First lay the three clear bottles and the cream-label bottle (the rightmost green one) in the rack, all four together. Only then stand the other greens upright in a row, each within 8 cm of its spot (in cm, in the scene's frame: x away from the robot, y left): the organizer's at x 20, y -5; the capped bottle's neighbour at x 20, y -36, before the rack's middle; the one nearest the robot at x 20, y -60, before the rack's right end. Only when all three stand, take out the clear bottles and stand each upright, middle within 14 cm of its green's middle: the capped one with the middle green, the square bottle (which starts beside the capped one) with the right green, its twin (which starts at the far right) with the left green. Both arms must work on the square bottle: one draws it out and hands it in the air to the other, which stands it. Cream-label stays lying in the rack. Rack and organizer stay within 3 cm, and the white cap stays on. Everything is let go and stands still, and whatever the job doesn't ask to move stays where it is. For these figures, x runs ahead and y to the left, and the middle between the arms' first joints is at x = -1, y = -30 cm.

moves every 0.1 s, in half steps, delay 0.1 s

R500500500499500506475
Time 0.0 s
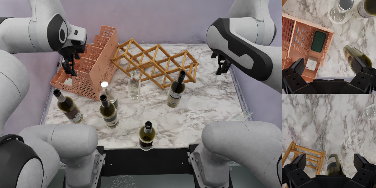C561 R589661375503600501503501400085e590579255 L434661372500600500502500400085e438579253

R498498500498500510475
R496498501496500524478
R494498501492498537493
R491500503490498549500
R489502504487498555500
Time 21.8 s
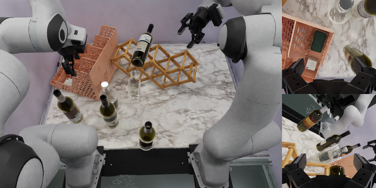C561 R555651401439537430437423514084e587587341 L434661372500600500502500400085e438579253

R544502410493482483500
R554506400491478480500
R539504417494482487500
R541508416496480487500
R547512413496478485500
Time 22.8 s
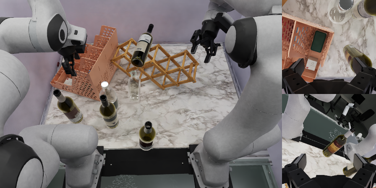C561 R571656379466540415418442505084e587581332 L434661372500600500502500400085e438579253

R545526427500480490500
R545532427500480488500
R551536426500476486500
R561542419499474484500
R546534433500478490500
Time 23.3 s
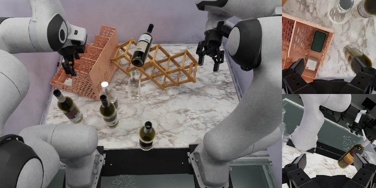C561 R581661369481540410412453498084e587579329 L434661372500600500502500400085e438579253

R546536431500478490500
R553540430498476486500
R560544425499472484500
R562550421497470481500
R562554419497468479500
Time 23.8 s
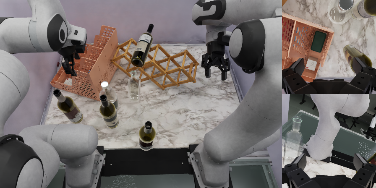C561 R591668360497538407407465489084e586578326 L434661372500600500502500400085e438579253

R558550423497470479500
R558552425498468477500
R558552425498468473500
R548544433498470477500
R546544435498470475500
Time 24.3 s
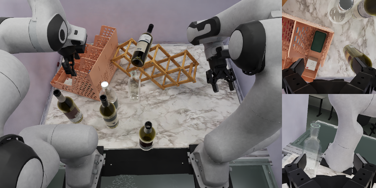C561 R602678350518532407406479475084e585578325 L434661372500600500502500400085e438579253

R543540440498470475500
R542538446498472477500
R527526458498478486500
R524524464498480486500
R523522470498480486500
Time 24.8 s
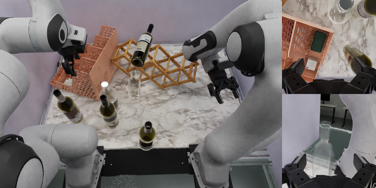C561 R609684342534526410408491463084e584578325 L434661372500600500502500400085e438579253

R523522471498480486500
R521522473498480486500
R516518476498482489500
R516518476497486493500
R516518478499488496500
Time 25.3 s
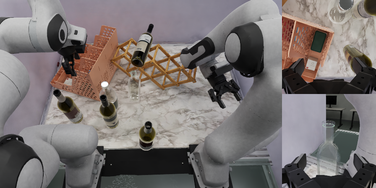C561 R611687339543523412410499456084e583578325 L434661372500600500502500400085e438579253

R516520476498490498500
R516520476498492498500
R514516480498492498500
R513512484498494498500
R510510488498494500500
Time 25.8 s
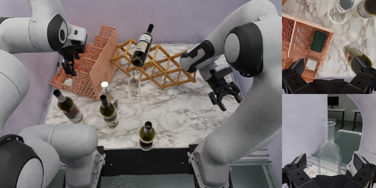C561 R612688337545522413411500454084e583578325 L434661372500600500502500400085e438579253

R510508490498494500500
R510508490500494500500
R510508490500494500500
R508508489
R506504491
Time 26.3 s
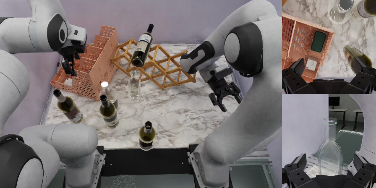C561 R613689337546521414412500453084e583578325 L434661372500600500502500400085e438579253

R503502494
hold
hold
hold
hold
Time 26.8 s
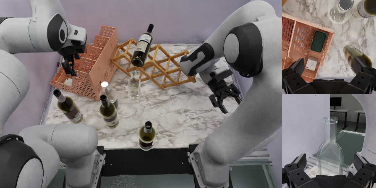C561 R614690335547521414412500452084e582578325 L434661372500600500502500400085e438579253

hold
hold
hold
hold
hold
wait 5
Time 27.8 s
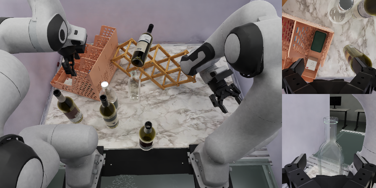C561 R614690336547522414412501452084e583578325 L434661372500600500502500400085e438579253

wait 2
R504506489498496500500
R508512477498492500500
R517522458498488500500
R521528447498486500500
R516524452500488500500
R516522456500492500500
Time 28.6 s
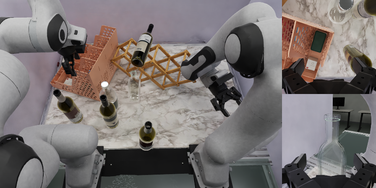C561 R616692332551520416415500448084e583577324 L434661372500600500502500400085e438579253

R514518464
R513518470
R515516472
R512514478
R514512480
